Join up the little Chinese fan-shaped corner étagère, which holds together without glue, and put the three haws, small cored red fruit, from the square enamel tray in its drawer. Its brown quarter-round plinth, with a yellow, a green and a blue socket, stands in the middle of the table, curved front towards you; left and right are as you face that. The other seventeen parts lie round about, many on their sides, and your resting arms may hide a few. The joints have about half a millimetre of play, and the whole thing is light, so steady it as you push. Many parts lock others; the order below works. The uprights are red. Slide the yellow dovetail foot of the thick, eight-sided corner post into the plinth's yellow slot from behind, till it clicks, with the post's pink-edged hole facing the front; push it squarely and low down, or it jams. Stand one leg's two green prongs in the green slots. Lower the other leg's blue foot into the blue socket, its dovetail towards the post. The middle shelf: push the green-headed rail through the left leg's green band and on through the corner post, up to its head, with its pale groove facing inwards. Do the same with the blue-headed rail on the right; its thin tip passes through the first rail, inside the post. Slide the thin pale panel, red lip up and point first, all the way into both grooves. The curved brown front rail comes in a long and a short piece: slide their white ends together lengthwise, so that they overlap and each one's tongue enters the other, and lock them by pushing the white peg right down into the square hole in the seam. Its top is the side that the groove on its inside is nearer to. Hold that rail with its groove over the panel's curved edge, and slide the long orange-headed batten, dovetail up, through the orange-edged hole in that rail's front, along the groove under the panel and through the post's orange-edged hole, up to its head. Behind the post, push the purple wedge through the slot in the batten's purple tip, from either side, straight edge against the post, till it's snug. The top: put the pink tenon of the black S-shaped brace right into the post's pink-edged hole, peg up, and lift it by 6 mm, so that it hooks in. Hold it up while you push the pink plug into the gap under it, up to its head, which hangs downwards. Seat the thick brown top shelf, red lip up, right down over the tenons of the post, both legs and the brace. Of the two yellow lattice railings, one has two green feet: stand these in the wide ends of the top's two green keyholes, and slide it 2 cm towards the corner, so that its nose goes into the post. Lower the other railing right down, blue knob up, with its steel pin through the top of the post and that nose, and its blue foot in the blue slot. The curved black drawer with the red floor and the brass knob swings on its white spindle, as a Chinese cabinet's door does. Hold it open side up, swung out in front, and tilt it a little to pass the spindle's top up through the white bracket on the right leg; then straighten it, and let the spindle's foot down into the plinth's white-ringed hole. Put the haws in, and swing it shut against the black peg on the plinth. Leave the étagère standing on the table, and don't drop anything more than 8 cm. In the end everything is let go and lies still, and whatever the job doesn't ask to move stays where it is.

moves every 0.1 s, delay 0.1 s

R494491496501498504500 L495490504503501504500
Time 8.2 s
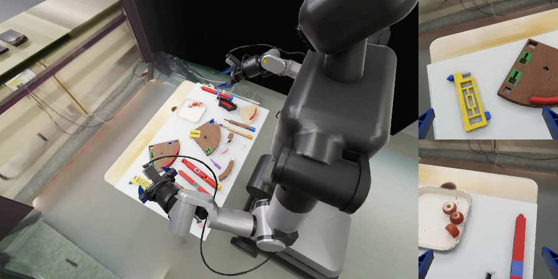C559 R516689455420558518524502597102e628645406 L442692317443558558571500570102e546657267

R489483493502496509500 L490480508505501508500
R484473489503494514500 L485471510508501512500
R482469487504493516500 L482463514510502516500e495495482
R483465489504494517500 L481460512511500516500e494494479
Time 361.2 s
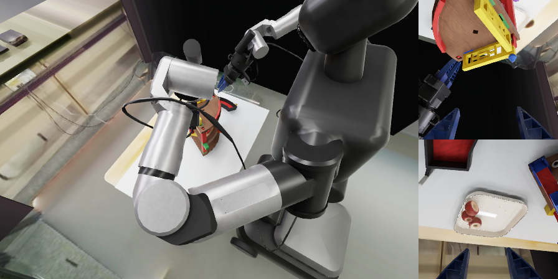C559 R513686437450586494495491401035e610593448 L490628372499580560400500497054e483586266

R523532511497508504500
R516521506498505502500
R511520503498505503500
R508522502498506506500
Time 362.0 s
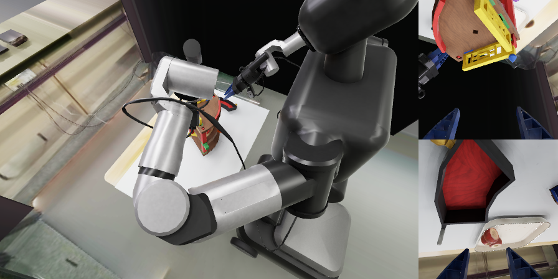C559 R523705441440580499480484403035e620606443 L490628372499580560400500497054e483586266

R500509499499503503500
R501510498498503502500
R501508499499503502500
R500506500499502502500
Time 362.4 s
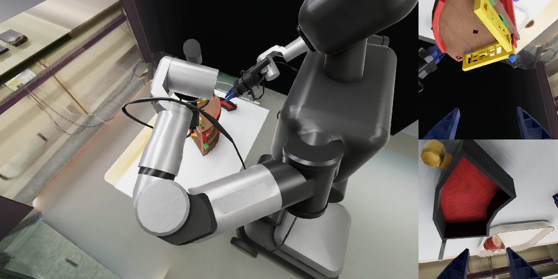C559 R524708440437578500477482404035e622611441 L490628372499580560400500497054e483586266

R501506499499502502500
R500506500499502501500e506513492
R500507499499503501500
R500503501
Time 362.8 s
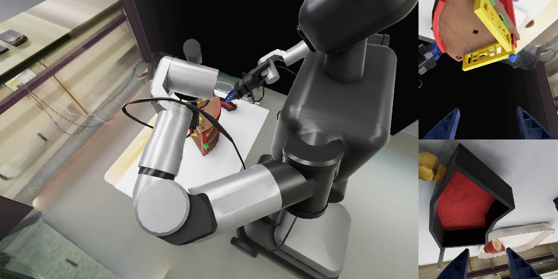C559 R524711439436577500476480405035e624616438 L490628372499580560400500497054e483586266

hold
Re498497503
R498499500e497497503
R499499500
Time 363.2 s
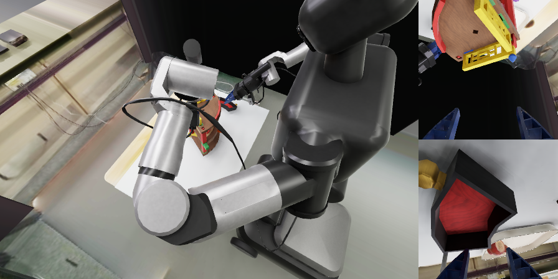C559 R524712439435576502474480406035e625618437 L490628372499580560400500497054e483586266

R499498501
R499499501
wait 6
R495505501500500500493
R491510500500500501493
R490511499
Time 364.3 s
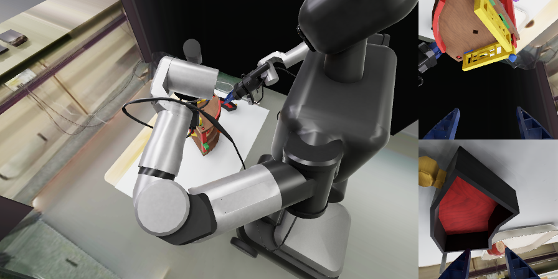C559 R523713440435576502474480406030e624618437 L490628372499580560400500497054e483586266

R492509499
R495505500
R496504499
R496505500
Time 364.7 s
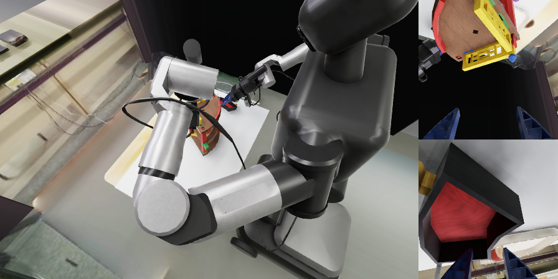C559 R520716440435576502474480405028e621621436 L490628372499580560400500497054e483586266

R495505499
R495505500
R495506499
R497504499
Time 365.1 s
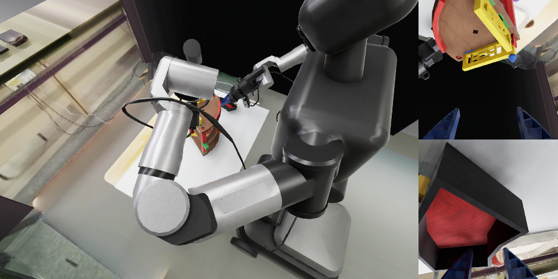C559 R518718440435576502474480406028e619623436 L490628372499580560400500497054e483586266

R498502499500499500472
R500501500500499500472
R500500501500500500486
hold
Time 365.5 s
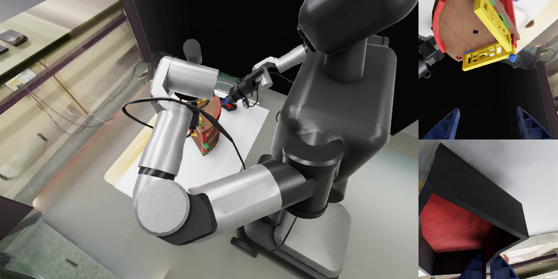C559 R518719439435576501475479405003e618623436 L490628372499580560400500497054e483586265

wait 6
R500489500 L495502489502500500500
R500478500 L490504478505500501500
R500475495501498499498 L490514472506500500500
R503479489501496498498 L495521471506500499500
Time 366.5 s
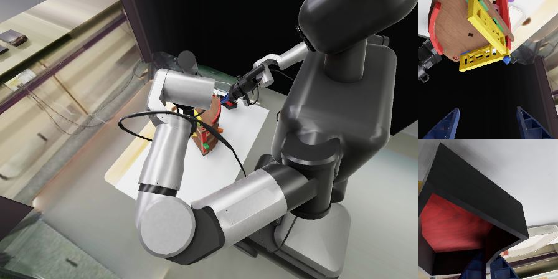C559 R518714440435576501475480405003e619620438 L487629367498577564400499498054e486586257

R504483487501495498498 L497522473505499499500
R507489482502492495498 L501526477505499500500
R510494474503489493498 L505530480506500500500
R509494473504489494498 L507531481505500499500
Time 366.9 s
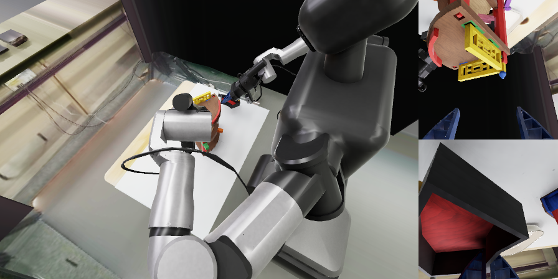C559 R521709433440580498482484403003e620614440 L487638358498570571400499498054e494586243

R510497474504489494498 L508533484504499499500
R510500473504488493498 L511534487504499499500
R509501475503489493498 L513533488504500498500
R509501475503489494498 L514533491504500499500
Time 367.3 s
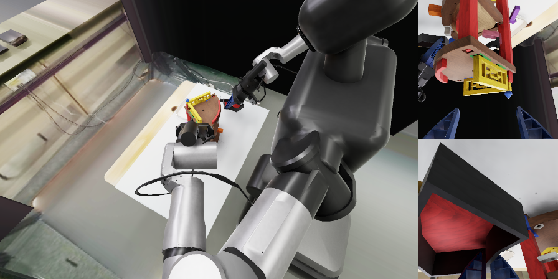C559 R525708423449586494496490401003e618611442 L490650352497564577400499497054e500587236

R510503475504489493498 L515535494504500499500
R510503475503489494498 L517532496505500499500
R507503474502489494498 L516531498505500499500
R508505475503489493498 L518532500505500499500
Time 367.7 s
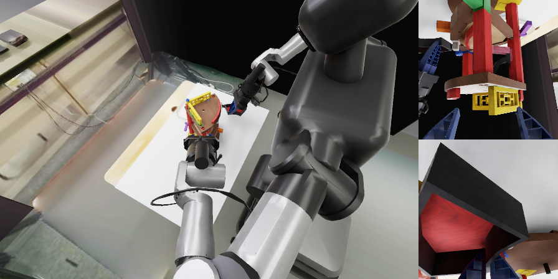C559 R530710414459591491511495401003e614611443 L495662350497559581400499498054e503596233

R506504475503489494498 L517530501505500499500
R505506474503489494498 L518529505505499499500
R503507473503488493498 L520529508505499499500
R501506474503489494498 L519526509505499498500
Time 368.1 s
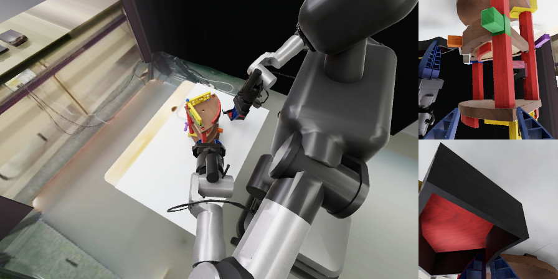C559 R533713405470595491525499403003e608614442 L502674352497553585400499498054e509611232

R494506481502492496498 L518522512506500499500
R491507485501494497498 L518517515506500500500
R490506489501496498498 L517514514504500499500
R493505491501497499498 L513511512503500499500
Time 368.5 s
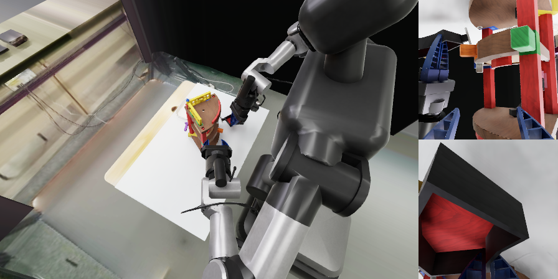C559 R531715398477597491535499406003e600619440 L509682357497546589400499498054e515624234

R495503494 L508508507
R496502497 L507504507502500500500
R495502498 L506502508503500500500
R496502498 L506502508
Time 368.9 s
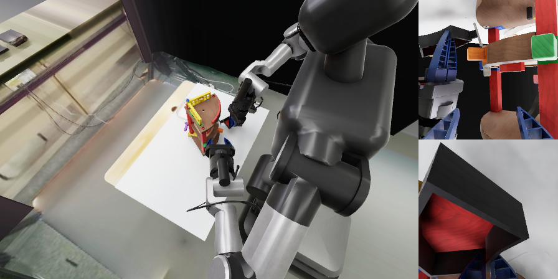C559 R529716396477597491537500407003e597621439 L512685360498543590400499498054e519630236

R497502498 L505503506
R497502499 L505502506501500500500
R497501499 L504502506
R497501498 L504502505502500500500
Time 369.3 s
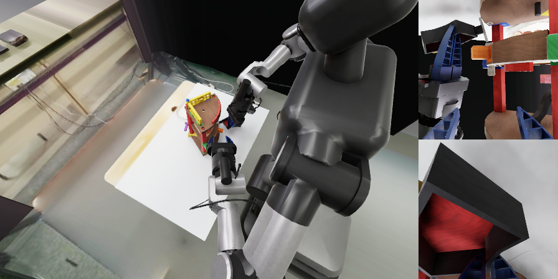C559 R528717395477597491537500407003e595622438 L514685363498541591400499498054e520633238

R497501498 L504502505
R498501498 L503502503
L501500501
hold
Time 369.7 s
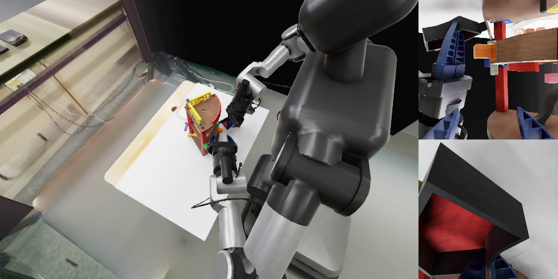C559 R527717395477597491537500407003e595622438 L515686365498539592400499498054e521635239

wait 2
R500499500
R500497500
R499495500
R498494499
R498493500
